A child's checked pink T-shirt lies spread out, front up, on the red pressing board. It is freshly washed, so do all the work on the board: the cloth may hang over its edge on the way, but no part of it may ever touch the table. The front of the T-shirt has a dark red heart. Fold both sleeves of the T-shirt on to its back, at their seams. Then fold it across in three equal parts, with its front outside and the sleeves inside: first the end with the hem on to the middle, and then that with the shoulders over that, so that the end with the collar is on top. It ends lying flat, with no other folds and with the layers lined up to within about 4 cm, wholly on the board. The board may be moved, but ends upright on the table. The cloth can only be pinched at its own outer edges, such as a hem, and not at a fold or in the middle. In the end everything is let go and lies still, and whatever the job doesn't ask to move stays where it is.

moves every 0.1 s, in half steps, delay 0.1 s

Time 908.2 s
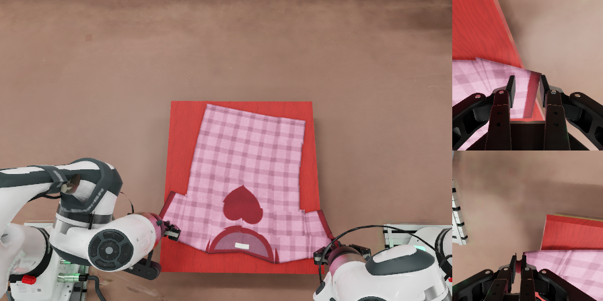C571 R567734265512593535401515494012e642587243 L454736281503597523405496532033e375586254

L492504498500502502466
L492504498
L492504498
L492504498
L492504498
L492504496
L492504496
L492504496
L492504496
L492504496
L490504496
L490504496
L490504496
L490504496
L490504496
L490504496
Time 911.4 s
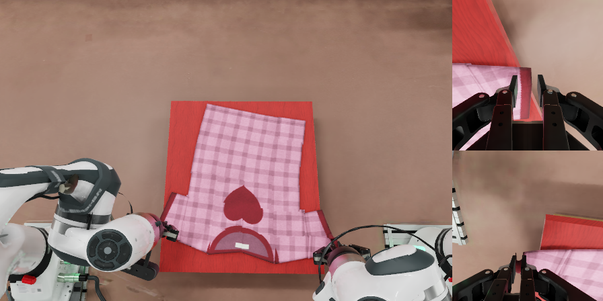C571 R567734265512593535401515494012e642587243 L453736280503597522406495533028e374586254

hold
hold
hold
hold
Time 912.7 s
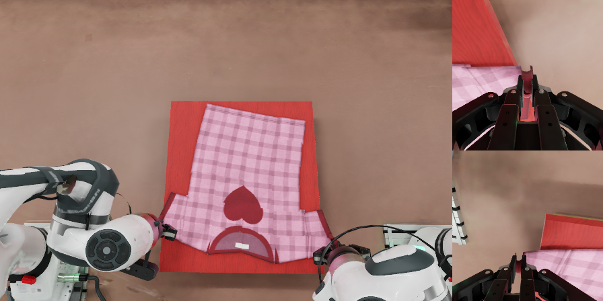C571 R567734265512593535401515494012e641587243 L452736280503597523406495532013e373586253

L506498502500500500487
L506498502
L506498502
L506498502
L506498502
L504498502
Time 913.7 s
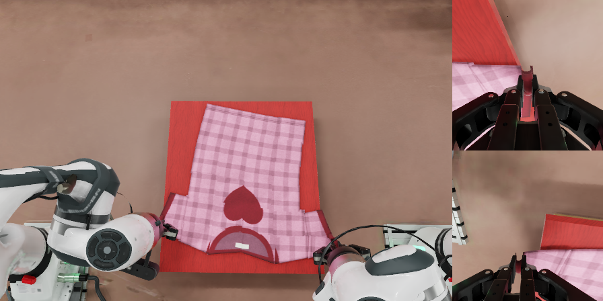C571 R567734265512593535401515494012e642587243 L453735281503597523406495533012e373586253

hold
hold
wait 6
R494490502494500498490 L504488498496500504490
R490482504488498498490 L508474498490500508490
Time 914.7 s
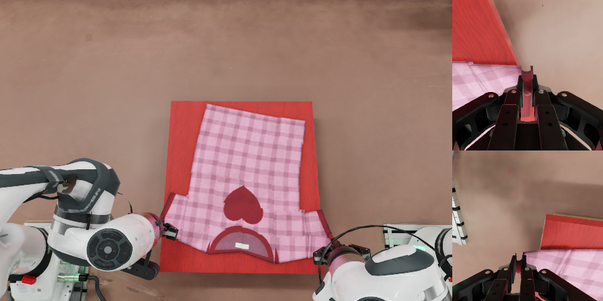C571 R567734265513593535401515494012e642587244 L453735281502597522405495532012e373586254

R480452510476498498490 L520446498482500512490
R474428512466496500490 L528422498476500514490
R470396514458496504490 L534394500468500516490
R466370518454494510490 L534374502464500514490
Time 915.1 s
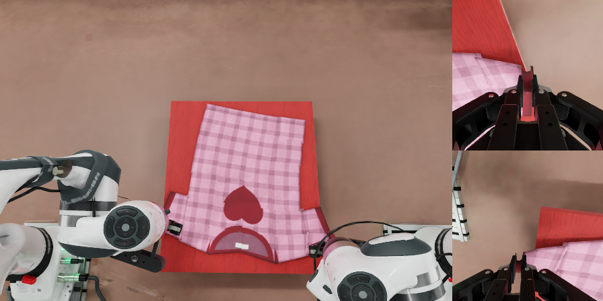C571 R564728269516596522402518494012e644587246 L456728281493599510406490532012e371585257

R472352518450492513490 L530360504458498512490
R478344514448492517490 L522356504456498510490
R488342510446490517490 L512356508456496506490
R494344508446490517490 L504356512456496504490
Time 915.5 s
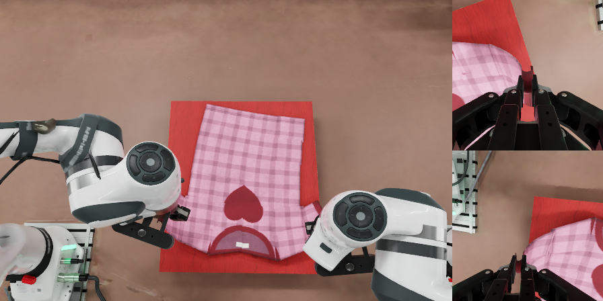C571 R560708276514599500402514490012e654587249 L460708283485598486406491533012e367586260

R496344508446488515490 L500356518456496502490
R492344508444488515490 L498354522456494502490
R488342508444488515490 L498352526456494502490
R484342510444490517490 L498354528456494504490
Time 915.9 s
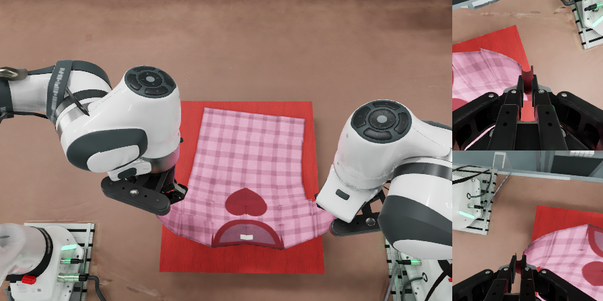C571 R562687282512596476401509486012e659588251 L459686285485591462406498533012e366586263

R480348508444490515490 L500362526458494506490
R476356504444488515490 L504374522458494506490
R472366492444488513490 L506384510460494508490
R468372482444488513490 L506392500460494508490
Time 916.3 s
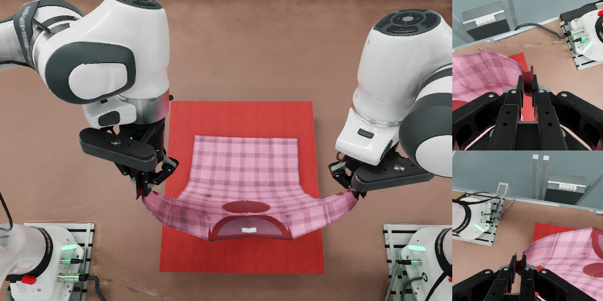C571 R563666286510589455401502483012e658587256 L458664287487579441405506530012e368586266

R466374466446488513490 L506394484460496508490
R466372454446490513490 L504394474462496508490
R469372440448490513490 L502396462462496508490
R473372432448492515490 L500398456464496510490
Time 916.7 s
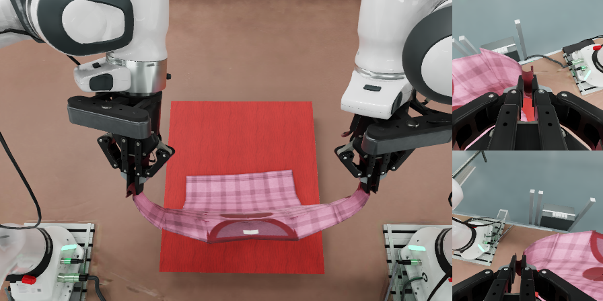C571 R562649282510575435402498483012e651586261 L459647281486564424405513528012e373585269

R475380424450492515490 L499408450464496510490
R477386418452494515490 L499416446466496512490
R479402416454496514490 L497432444468496512490
R481412416456498514490 L497444444470496514490
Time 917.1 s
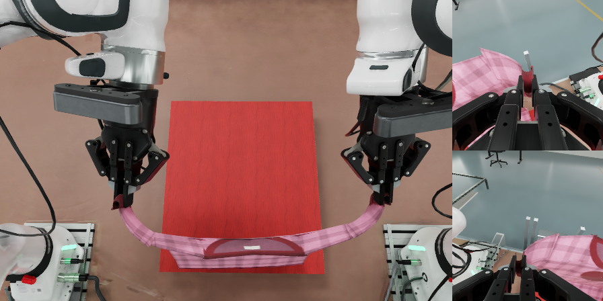C571 R560636273510560421402492482012e649586263 L459632272486547413405519526012e374585270

R483428414458498514490 L497460440472494514490
R485438410460500514490 L495472434472494514490
R487448402462502512490 L493482422474494514490
R491452392462504512490 L489486412474494514490
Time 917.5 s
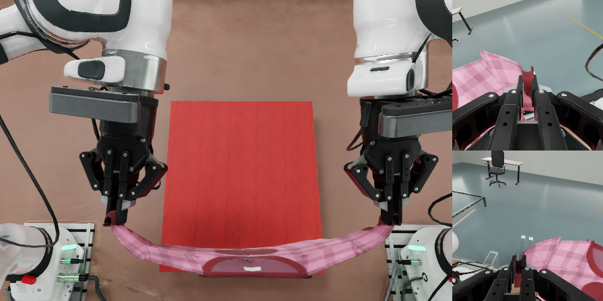C571 R558629264509547412402489484012e649586263 L460625264486532406405523522012e374585269

R497456390462504512490 L485488408476492514490
R503458390464506514490 L481488408478490514490
R507460404466510514490 L481494424480488514490
R507464418468512514490 L483500438482488512490
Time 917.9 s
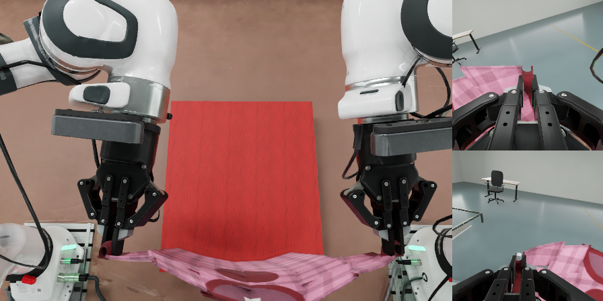C571 R557626253509533406402488486012e650586262 L459622253486517402405524518012e371585268

R507468438476512514490 L486506458490488512490
R504470454484510514490 L490510472496490512490
R502470464488510514490 L492508480502492512490
R500466468490508514490 L494508484504494512490
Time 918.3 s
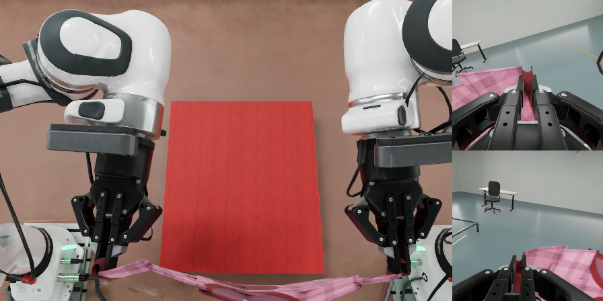C571 R558627249507527404402487489012e652586261 L458622249488511401404525514012e368586267

R498466470490508514490 L496506486504494512490
R498468470490508514490 L496508486504494512490
R502472474492506512490 L494506486504496510490
R506478480496504510490 L494504490504496508490
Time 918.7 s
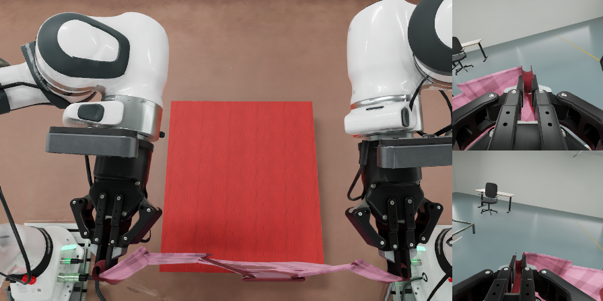C571 R557624246504524403402483492012e655587260 L458623249489511401403522513012e366586267

R506484490498502508490 L496502494
R504490496
hold
R496502502
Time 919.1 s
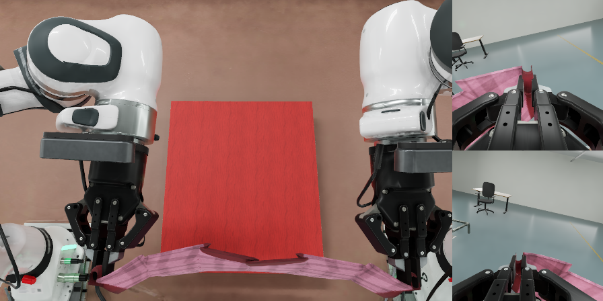C571 R558622245502524403402479493012e659587259 L457622247491512401403519511012e364586266

R494504504 L502504502
R494502504 L502502502
R494502504 L502502502
R494502504 L502502502
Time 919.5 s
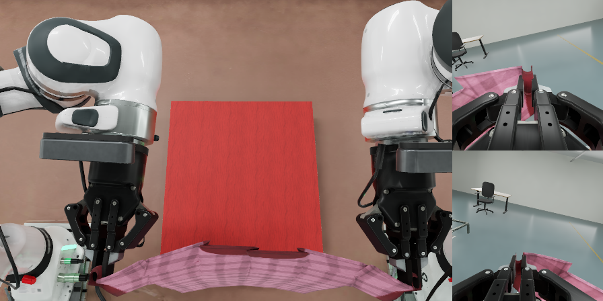C571 R558622245502524403402480493012e659588259 L457622247491512401403519512012e364586266

R494502504 L502502504
R494502504 L502502504
R494502504 L502502504
R496500504 L502502504
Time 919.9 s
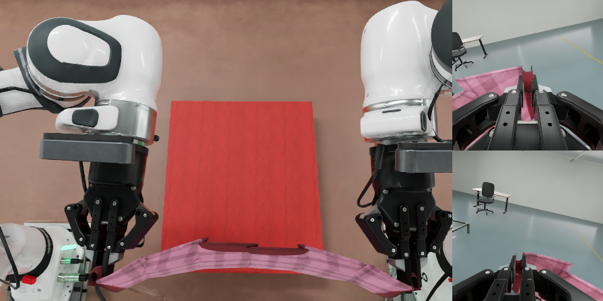C571 R558622245502523403402480493012e659587259 L457622247491512401403519512012e364586266

R496498504 L502502504
R498496502 L502502504
R498496502 L502502504
hold
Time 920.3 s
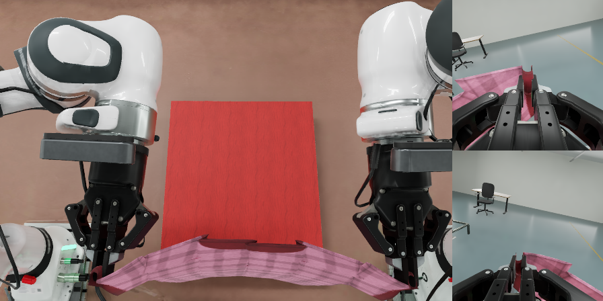C571 R557623245502523403402480493012e658587259 L458623247491512401403519512012e364586266

hold
hold
hold
R504500500
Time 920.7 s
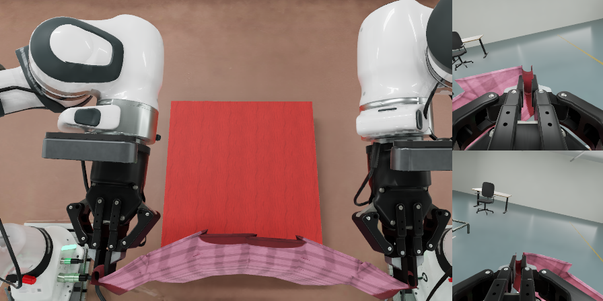C571 R557622245502524403402480493012e658587259 L458623248491512401402519512012e365586266

hold
L496502500
L496502500
L496502500
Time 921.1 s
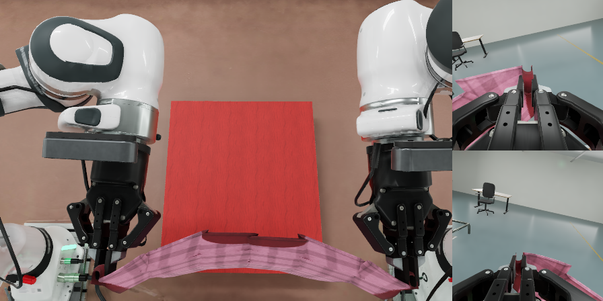C571 R558622245502523403402480493012e658587259 L458623248491512401403519512012e365586266

hold
hold
hold
hold
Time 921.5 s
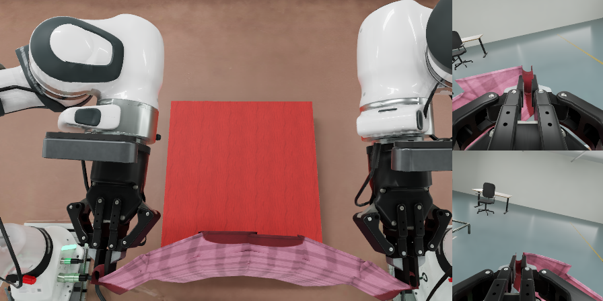C571 R558622245503523403402480493012e658587259 L458623248490513401403519512012e365586266

hold
hold
hold
hold
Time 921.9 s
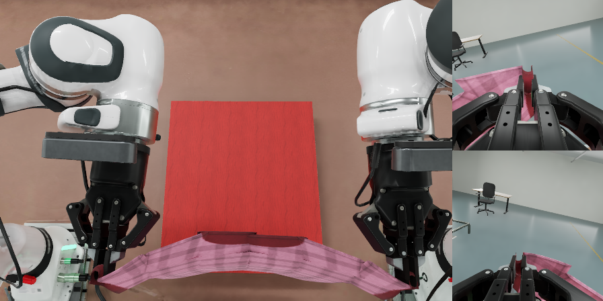C571 R558622245503523403402480493012e658587259 L458623248490512401403519512012e365586266

hold
hold
hold
hold
